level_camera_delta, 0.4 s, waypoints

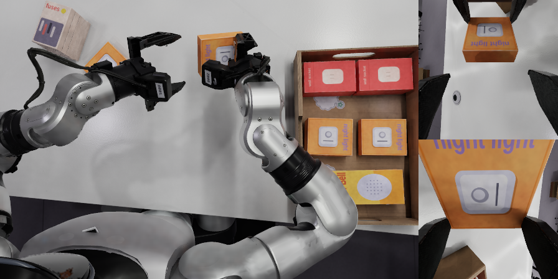R -27 625 191, -19 76 62, 9 -61 78, 63. L -129 584 171, 67 61 43, -7 62 -78, 77. Camera 740, -13 99 7, 99 13 0

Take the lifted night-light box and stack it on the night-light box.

R489495504503501499487 L517511513502500502501
